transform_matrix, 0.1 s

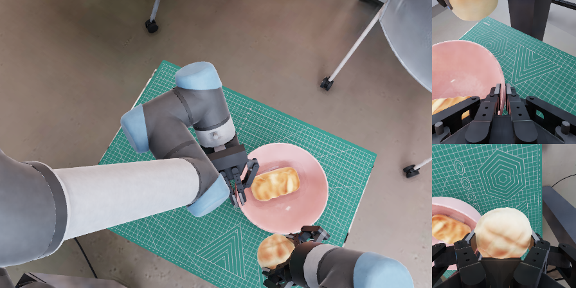R 334 -124 159, 4 36 -93, -98 18 3, 64. L 411 -1 91, -40 -53 -75, -67 73 -16, 6. Camera 224 -47 951, 30 16 -94, 47 -88 0
right matrix: -0.173 -0.984 0.039 0.334 -0.918 0.175 0.357 -0.124 -0.358 0.026 -0.933 0.159; gripper: 0.064
left matrix: -0.626 -0.669 -0.401 0.411 -0.435 0.726 -0.533 -0.001 0.648 -0.159 -0.745 0.091; gripper: 0.006

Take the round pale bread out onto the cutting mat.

right matrix: -0.153 -0.987 0.047 0.314 -0.906 0.159 0.392 -0.127 -0.394 0.017 -0.919 0.095; gripper: 0.024
left matrix: -0.626 -0.668 -0.403 0.411 -0.434 0.727 -0.531 -0.001 0.648 -0.158 -0.745 0.091; gripper: 0.000
